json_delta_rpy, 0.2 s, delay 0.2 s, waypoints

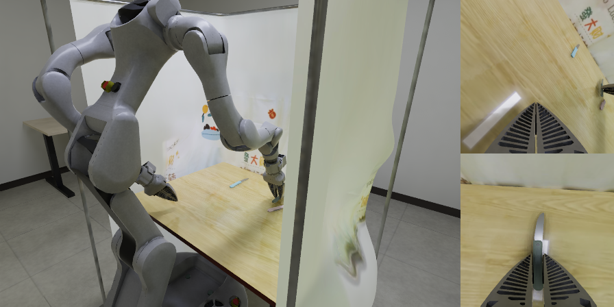R 487 -232 29, 37 1 -93, 3 -100 0, 18. L 107 97 59, 65 -16 -74, 50 -64 58, 0. Camera -609 -835 702, 72 60 -34, 64 -77 0

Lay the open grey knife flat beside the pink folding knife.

{"right": {"position": {"x": 5.7, "y": -3.2, "z": -6.1}, "rotation": {"roll": 0.0, "pitch": -0.2, "yaw": -0.1}, "grip": 0.00}}
